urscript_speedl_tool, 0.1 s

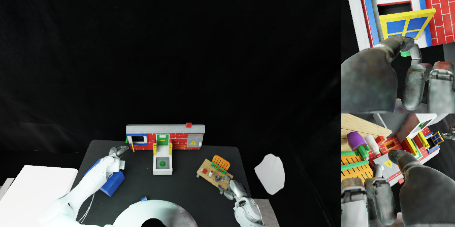R 330 1023 393, -50 72 48, -60 11 -79, 22, tips -50 -76 198, -48 -107 197, -26 -72 102, -8 -80 92, 10 -88 83. L -268 1028 638, 71 34 62, -65 67 37, 0, tips -37 93 184, -39 99 185, -23 77 100, -6 82 91, 13 89 80. Camera 1183, 2 73 68, 100 -3 0

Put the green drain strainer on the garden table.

speedl(in_tool([-0.133, 0.088, 0.203, -0.25, -0.06, -0.26]), a=5) # right
rq_move(199) # right
set_thumb([0.000, 0.000, 0.000]) # right
set_index([0.000, 0.000, 0.000]) # right
set_middle([0.000, 0.000, 0.000]) # right
set_ring([0.000, 0.000, 0.000]) # right
set_little([0.000, 0.000, 0.000]) # right
speedl(in_tool([0.000, 0.000, 0.000, 0.00, 0.00, 0.00]), a=5) # left
rq_move(255) # left
set_thumb([0.000, 0.000, 0.000]) # left
set_index([0.000, 0.000, 0.000]) # left
set_middle([0.000, 0.000, 0.000]) # left
set_ring([0.000, 0.000, 0.000]) # left
set_little([0.000, 0.000, 0.000]) # left
